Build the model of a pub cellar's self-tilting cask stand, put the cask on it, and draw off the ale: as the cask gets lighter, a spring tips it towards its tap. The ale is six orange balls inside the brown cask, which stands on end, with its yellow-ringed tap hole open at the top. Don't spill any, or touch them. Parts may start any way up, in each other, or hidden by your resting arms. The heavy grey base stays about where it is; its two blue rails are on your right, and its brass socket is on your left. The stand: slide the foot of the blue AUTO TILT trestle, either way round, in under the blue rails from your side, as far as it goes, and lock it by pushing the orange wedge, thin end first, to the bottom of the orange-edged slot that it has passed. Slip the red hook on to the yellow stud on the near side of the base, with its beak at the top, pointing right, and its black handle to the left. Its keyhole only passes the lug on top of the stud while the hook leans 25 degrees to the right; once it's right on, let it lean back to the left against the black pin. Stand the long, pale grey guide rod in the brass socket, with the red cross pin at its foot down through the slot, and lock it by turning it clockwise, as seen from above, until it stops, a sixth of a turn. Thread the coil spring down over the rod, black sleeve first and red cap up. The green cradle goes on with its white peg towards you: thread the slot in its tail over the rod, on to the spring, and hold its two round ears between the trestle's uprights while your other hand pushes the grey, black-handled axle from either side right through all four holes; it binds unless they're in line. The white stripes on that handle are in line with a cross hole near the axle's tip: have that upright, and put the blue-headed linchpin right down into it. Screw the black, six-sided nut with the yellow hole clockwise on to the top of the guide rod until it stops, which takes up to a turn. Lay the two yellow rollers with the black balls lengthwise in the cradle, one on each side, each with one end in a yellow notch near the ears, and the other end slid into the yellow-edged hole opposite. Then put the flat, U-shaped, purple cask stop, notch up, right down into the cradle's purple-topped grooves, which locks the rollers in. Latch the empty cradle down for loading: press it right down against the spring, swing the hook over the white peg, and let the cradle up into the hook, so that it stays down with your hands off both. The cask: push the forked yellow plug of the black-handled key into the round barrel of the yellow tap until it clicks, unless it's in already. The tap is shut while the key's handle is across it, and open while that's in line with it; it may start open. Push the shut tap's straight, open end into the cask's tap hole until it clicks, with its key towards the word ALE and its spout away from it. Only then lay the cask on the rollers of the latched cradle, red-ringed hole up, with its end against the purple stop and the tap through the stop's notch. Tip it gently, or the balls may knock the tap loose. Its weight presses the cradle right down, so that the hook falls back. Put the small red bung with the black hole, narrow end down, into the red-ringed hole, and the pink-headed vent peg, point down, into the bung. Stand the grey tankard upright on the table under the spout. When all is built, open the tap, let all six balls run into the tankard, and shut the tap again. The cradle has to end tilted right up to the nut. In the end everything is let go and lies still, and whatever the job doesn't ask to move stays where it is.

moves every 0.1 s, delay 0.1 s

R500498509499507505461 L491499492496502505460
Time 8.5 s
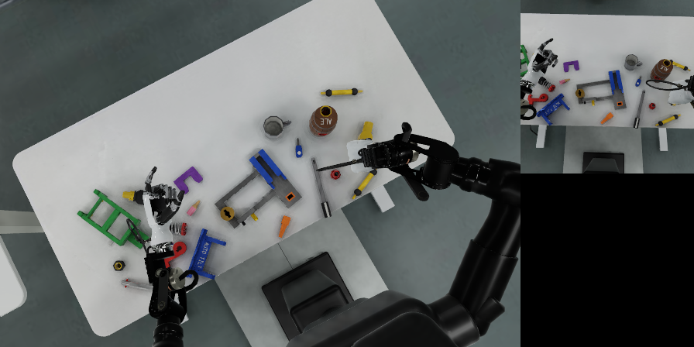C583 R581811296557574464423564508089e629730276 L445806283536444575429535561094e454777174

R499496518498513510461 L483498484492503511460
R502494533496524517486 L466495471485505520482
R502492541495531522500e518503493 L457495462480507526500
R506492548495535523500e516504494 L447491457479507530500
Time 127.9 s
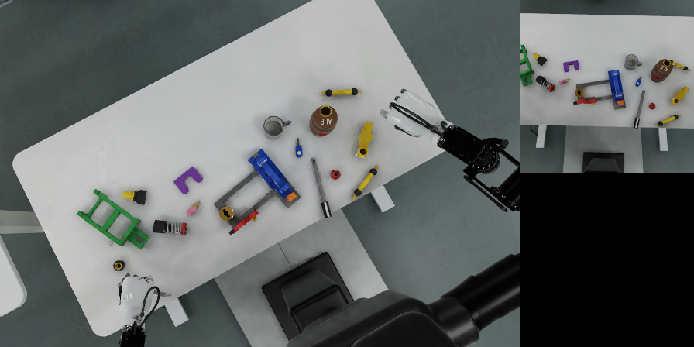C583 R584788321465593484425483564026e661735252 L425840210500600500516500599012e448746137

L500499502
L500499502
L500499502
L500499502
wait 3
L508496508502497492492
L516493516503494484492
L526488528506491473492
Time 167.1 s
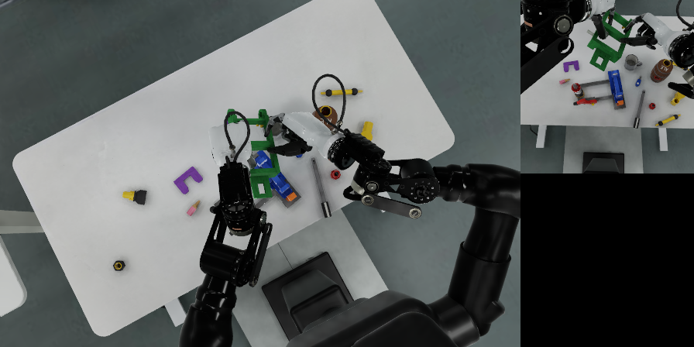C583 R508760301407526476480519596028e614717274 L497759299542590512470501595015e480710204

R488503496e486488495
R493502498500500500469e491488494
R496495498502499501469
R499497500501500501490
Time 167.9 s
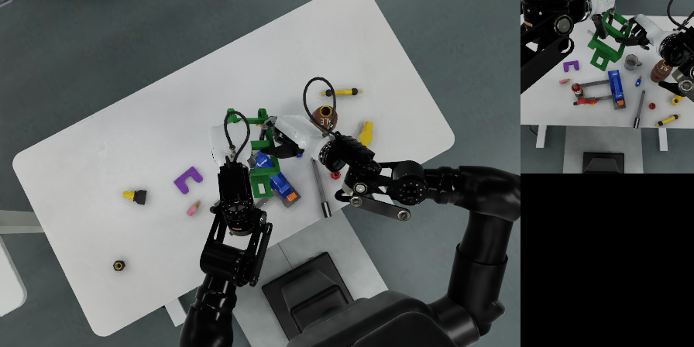C583 R505762299407527475480520596016e610715273 L497759299542590512470501595015e481710204

R499498499
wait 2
L501500500500500500521
L501500500500500500521
L501501499500500500512
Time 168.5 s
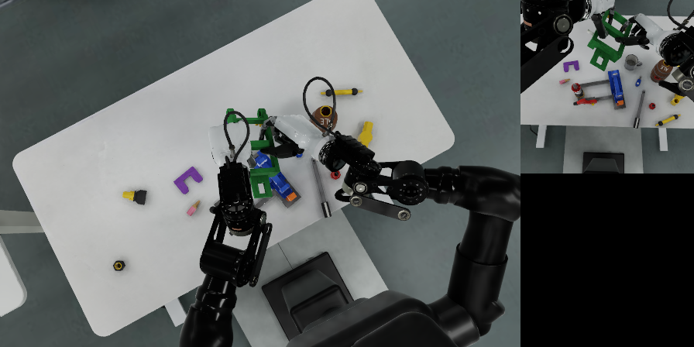C583 R504762299407527475479520596016e610715273 L497759299542590512470501595020e481710204

L500502499
L499502499
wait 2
L501493500
L504486501
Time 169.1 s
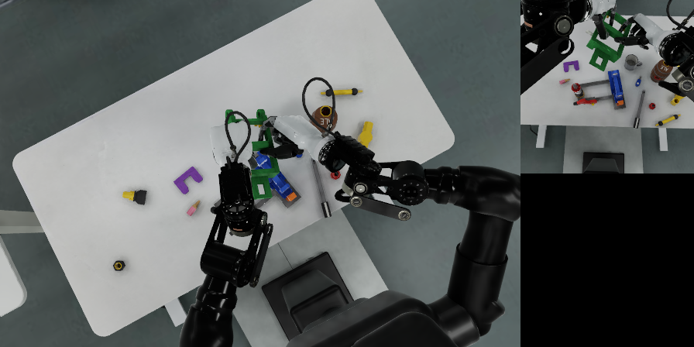C583 R504762299407527474479520596016e610715273 L498759299542590512470502596026e481709204

L509473505
L512464506
L511467506e526490503
L509475505e524492503
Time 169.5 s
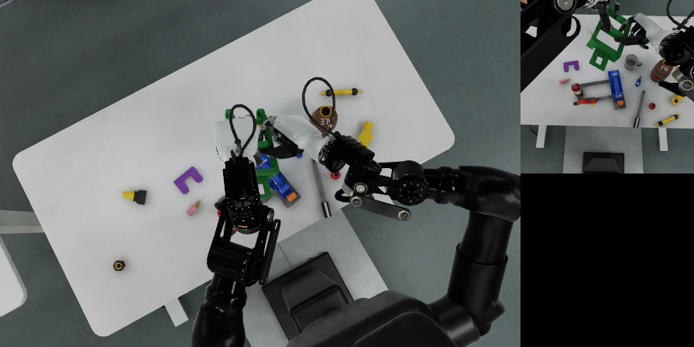C583 R504761299407527474479520596016e610715273 L501749300542590511470503595026e487708206

L503486503
L502494502
L501498501
hold
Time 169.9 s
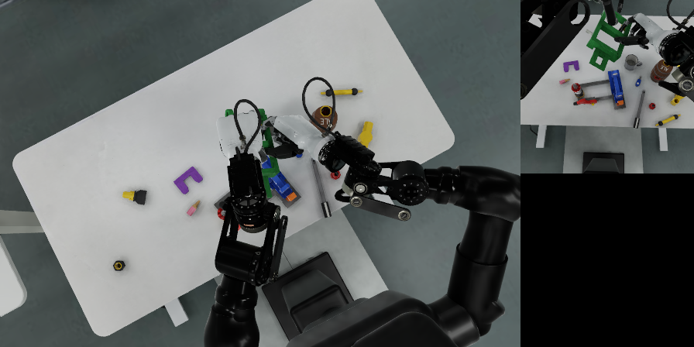C583 R504761299407527474479520596016e610716273 L503744301542590511470502595026e490706205

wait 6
R502508495497498506490 L490503493501498496505
R503516490493496512490 L481507486503497492505
R509532483486492520490 L467516473506494481500
R512542477482489527490 L462524464509491472500
R517550479480490525490 L463531462510488467500e434515441
